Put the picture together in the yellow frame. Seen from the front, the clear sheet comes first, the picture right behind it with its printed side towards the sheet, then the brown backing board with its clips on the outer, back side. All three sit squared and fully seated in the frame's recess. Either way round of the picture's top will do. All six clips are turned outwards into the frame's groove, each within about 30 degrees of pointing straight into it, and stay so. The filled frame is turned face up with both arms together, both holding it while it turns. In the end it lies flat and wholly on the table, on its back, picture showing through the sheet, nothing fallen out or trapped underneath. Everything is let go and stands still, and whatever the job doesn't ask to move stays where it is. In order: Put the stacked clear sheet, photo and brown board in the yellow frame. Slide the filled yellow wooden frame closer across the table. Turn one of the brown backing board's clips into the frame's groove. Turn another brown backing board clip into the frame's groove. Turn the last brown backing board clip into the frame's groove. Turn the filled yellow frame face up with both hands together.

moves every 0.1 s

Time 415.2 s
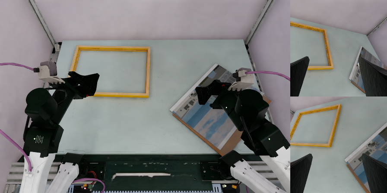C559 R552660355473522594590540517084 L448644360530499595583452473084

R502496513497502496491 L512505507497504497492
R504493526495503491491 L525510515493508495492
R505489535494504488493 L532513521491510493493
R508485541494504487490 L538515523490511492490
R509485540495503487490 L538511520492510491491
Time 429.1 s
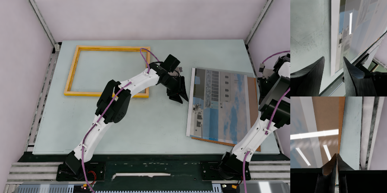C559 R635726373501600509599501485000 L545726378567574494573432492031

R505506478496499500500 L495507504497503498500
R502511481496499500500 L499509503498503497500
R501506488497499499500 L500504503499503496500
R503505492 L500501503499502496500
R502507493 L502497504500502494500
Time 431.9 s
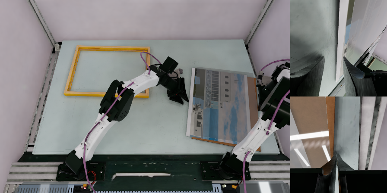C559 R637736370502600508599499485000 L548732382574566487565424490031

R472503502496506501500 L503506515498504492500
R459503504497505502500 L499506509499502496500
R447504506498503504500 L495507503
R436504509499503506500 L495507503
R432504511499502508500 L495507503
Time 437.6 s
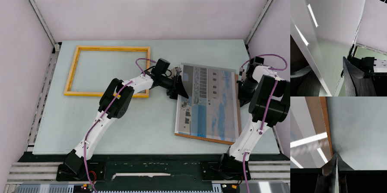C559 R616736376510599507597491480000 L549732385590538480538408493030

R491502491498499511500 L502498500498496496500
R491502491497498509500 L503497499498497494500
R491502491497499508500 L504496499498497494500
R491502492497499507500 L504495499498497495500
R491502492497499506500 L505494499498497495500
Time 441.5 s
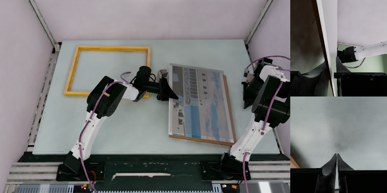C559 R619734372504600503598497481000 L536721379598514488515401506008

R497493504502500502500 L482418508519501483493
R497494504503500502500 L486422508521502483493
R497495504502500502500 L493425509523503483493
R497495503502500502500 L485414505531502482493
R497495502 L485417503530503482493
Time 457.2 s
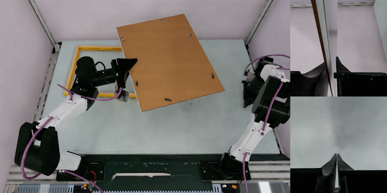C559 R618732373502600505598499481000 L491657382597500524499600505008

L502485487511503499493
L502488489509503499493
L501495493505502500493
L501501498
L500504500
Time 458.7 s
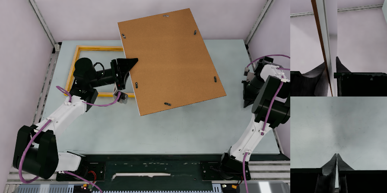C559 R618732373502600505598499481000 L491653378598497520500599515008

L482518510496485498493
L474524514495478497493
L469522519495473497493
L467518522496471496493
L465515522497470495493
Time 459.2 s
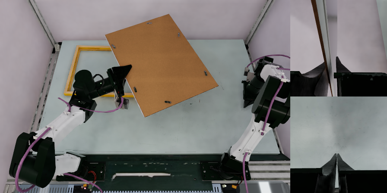C559 R618732373502600505598499481000 L484665380591500541497600507008

L464514522497470495493
L464513522498470494493
L463511521499470494493
L464509520500470493493
L464507519501470493493
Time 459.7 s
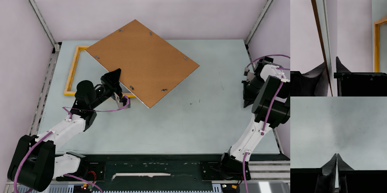C559 R618732373502600505598499481000 L472677386572506570495600497008

L464505518502471493493
L464506518503471493493
L463510519503471494493
L464517519501471495493
L464523518500471495493
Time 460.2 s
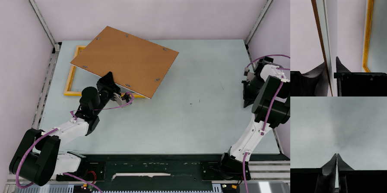C559 R618732373502600505598499481000 L461687391546510588495599491008

L472512514502478495493
L473511513503479495493
L474510513504479495493
L479504512506482494493
L481512511505483495493
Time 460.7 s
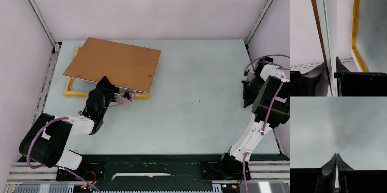C559 R618732373502600505598499481000 L453699394525518595494598484008

L482517510504485495493
L486519510504488494493
L489521509504491494493
L493518507504494493493
L495512507506495493493
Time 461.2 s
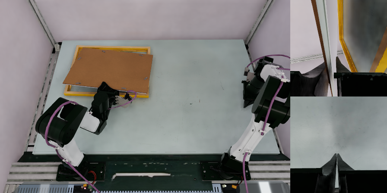C559 R618732373502600505598499481000 L450712396515522596494597478008

L496506506506496493493
L496503505505497495493
L495504504504497496493
L496505504503497496493
L497507504503497496493
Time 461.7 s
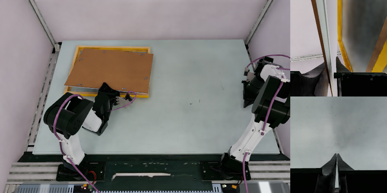C559 R618732373502600505598499481000 L450715397515520597497598480008

L497508504502497497493
L496509504501497497493
L496510504501497498493
L496512504500497498493
L496510503
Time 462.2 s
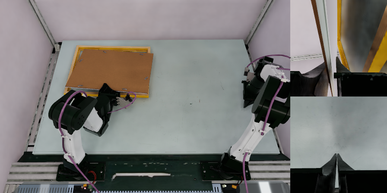C559 R618732373502600505598499481000 L450717397515518597499598482008

L496508503
L496507503
L496507503
L496507503
L496507503
L496506503
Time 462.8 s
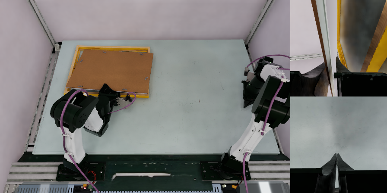C559 R618732373502600505598499481000 L450718397515518597501598482008

L496505503
L496503502
L497503501
L497502501
L497502501
L497502501
L497502501
L497502501
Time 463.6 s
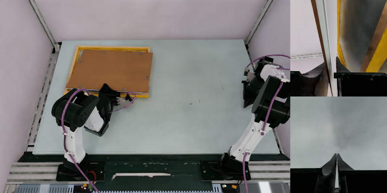C559 R618732373502600505598499481000 L450718398514518597501598482008

L497502501
L498502500
L498502500
L498502500
L498502500
L493502500499498502493
L489502500499496502493
L484502500499495502493
L482501499499494502493
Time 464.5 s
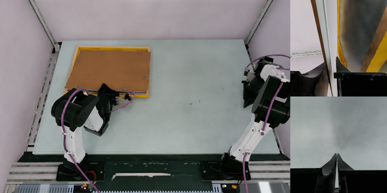C559 R618732373502600505598499481000 L447719398511518598502598482008

L483501499500494503493
L485501498500495503493
L489500498500496503493
L490497498501496502493
L490495498502496501493
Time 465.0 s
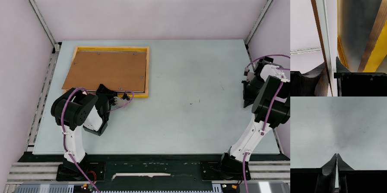C559 R618732373502600505598499481000 L445720398507520598499598480008

L489495498502495501493
L488496498501495502493
L488497499501495502493
L489502500498496503493
L491507501496497504493
L493508505496498504493
L496509509495499504493
L497510510495500504493
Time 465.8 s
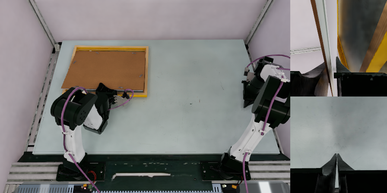C559 R618732373502600505598499481000 L444720400506520598499598480008

L499511510495501504493
L500512508495502503493
L501512507495502503493
L502512507494503503493
L503512507494504503493
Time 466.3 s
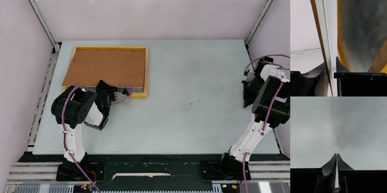C559 R618732373502600505598499481000 L444720405506520598499598480008

L503512505494504503493
L503513502494504503493
L503513499495503503493
L503513499495503503493
L503513498495503503493
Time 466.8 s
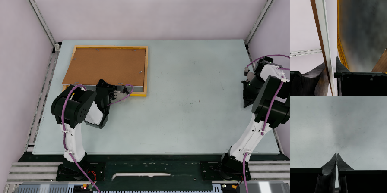C559 R618732373502600505598499481000 L444720406506520598499598480008

L503513498495503503493
L503513498495503503493
L503513498495503503493
L504513498494503503493
L503513498494503503493
L504513498494503503493
L504513498494503503493
L503513498494503503493
L503513498494503503493
L503510499491502503514
L502507500488501503506
L501505501484500503518
L500495501485499501509
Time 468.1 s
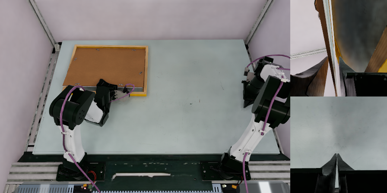C559 R618732373502600505598499481000 L443721407504528596496596472022

L500491502485498499522
L500496500483498499514
L499505498480498499522
L499510496477499499513
L499512496476500499522
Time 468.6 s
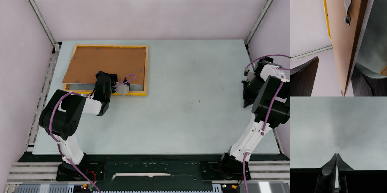C559 R618732373502600505598499481000 L443716410500541591496591459053

L499511495476500498514
L500511494475501498522
L501512492474501498513
L501513490473501498515
L501515488472501498507
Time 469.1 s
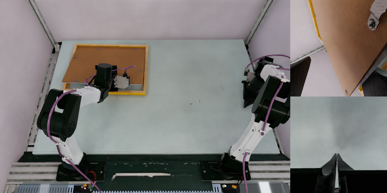C559 R618732373502600505598499481000 L443715414498559581497581441081

L502520485470501498505
L502528482467502498500
L502538477466501498500
L501545471466501498500
L501544463472501498500
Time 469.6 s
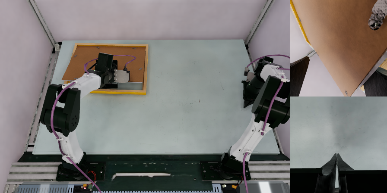C559 R618732373502600505598499481000 L443718415498576565496565424084

L501539459478501497500
L501527458484500497500
L500520456487500497500
L501512454487500497500
L502500456488500497500
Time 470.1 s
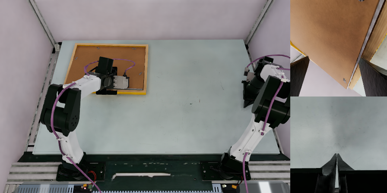C559 R618732373502600505598499481000 L442723408498582557497557418084

L517495458484500498495
L530501456479500499495
L543508455474500500490
L546514454472499501494
L530526453471497502495
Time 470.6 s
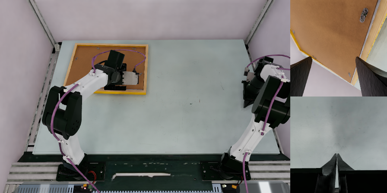C559 R618732373502600505598499481000 L457714405503585553495553415074

L524533449469495504494
L522531447468495505494
L520524452472496505500
L520520453473497505493
L515520452474497506494
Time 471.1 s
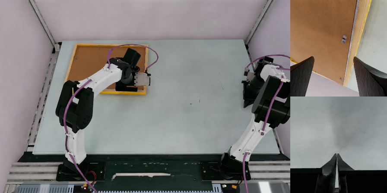C559 R618732373502600505598499481000 L468717401502592540496540408067

L512520454474496506495
L510520456475496506500
L506520456476497505500
L502518461480497504500
L498516465483498503500
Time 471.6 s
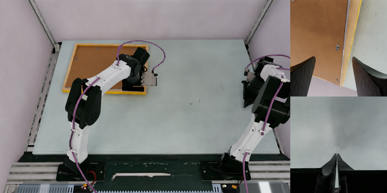C559 R618732373502600505598499481000 L475718399499595531497531405062

L497515470486498502500
L499515474487499501500
L501514476488499500500
L501514477489499500500
L501515477489499500500
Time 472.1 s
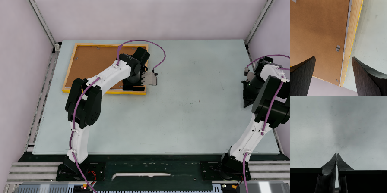C559 R618732373502600505598499481000 L476717399501595532498532405062

L499515475488499501500
L498516473487499502500
L497516472487499502500
L497516472487499502500
L497516472486499502500
L497516471486499502500
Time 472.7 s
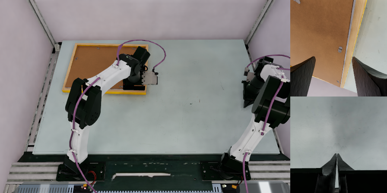C559 R618732373502600505598499481000 L476717400501594533498533406062

L497516471486499502500
L497516471486499502500
L497517471486499502500
L497516471486499502500
L496516472487499503500
L494515473487499504500
L494515474487500504500
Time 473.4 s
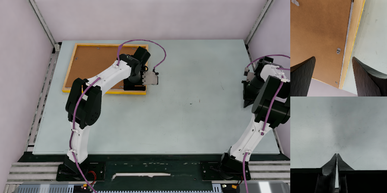C559 R618732373502600505598499481000 L477718399502595532499532405062

L493515474487500504500
L494514474488500504500
L494513475488500504500
L494513475488500504500
L494513475488500504500
L494512475488500504500
L494512475488500504500
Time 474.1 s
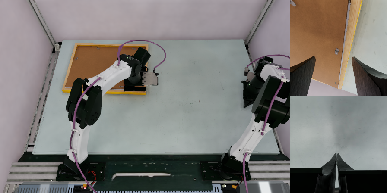C559 R618732373502600505598499481000 L477718398502595531499531405062

L494512477489500503500
L494510479490499503500
L493509481491499503500
L493509481491499503500
L493509481491499503500
L493509481491500503500
L493509481491500503500
L493509481491500503500
L493509481491500503500
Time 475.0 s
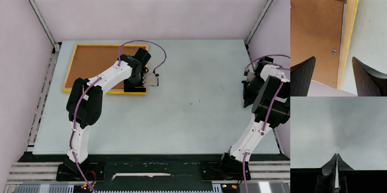C559 R618732373502600505598499481000 L477719397502596529499529404062

L493508481491500504500
L493508482492500504500
L494507485493499503500
L495506488495499502500
L495506489495499502500
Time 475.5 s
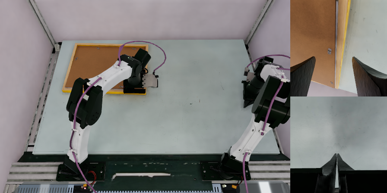C559 R618732373502600505598499481000 L477720395501597526499526403062

L496506490496500502500
L495506490496500502500
L495506490496500502500
L495506490496500502500
L495506490496500502500
L487502492503500502490
L479498493510501502490
L472490497518501501483
L474472509527502498489
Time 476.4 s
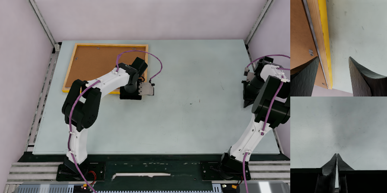C559 R618732373502600505598499481000 L471726388498597526497526403047

L478460521533503496483
L477461526535502497490
L474466526533502498484
L473471524532501499490
L475475522530501499486
